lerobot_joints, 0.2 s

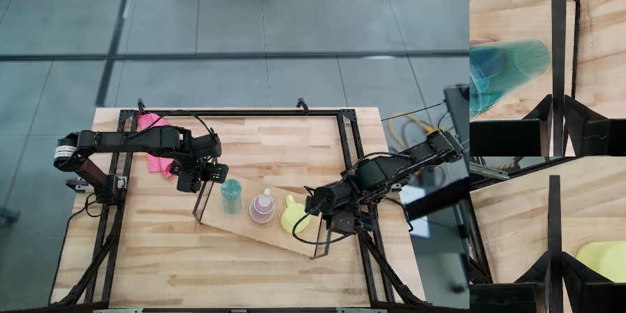R joints 24 68 62 -67 -20 -47, -143 -267 187, -42 13 -90, 29 96 0, 10. L joints 4 94 84 -63 7 112, 12 102 187, -9 -32 -94, 29 90 -34, 10. Camera -303 13 1038, 42 0 -91, 0 -100 0
{"right_j1.pos": 23.9, "right_j2.pos": 68.0, "right_j3.pos": 61.7, "right_j4.pos": -67.4, "right_j5.pos": -19.9, "right_j6.pos": -47.2, "right_grip.pos": 12, "left_j1.pos": 4.1, "left_j2.pos": 94.0, "left_j3.pos": 84.1, "left_j4.pos": -63.0, "left_j5.pos": 7.4, "left_j6.pos": 111.6, "left_grip.pos": 13}

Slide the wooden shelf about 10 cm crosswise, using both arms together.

{"right_j1.pos": 28.7, "right_j2.pos": 70.9, "right_j3.pos": 64.3, "right_j4.pos": -64.6, "right_j5.pos": -19.1, "right_j6.pos": -42.1, "right_grip.pos": 0, "left_j1.pos": -0.1, "left_j2.pos": 91.6, "left_j3.pos": 82.5, "left_j4.pos": -62.7, "left_j5.pos": 6.3, "left_j6.pos": 107.6, "left_grip.pos": 0}
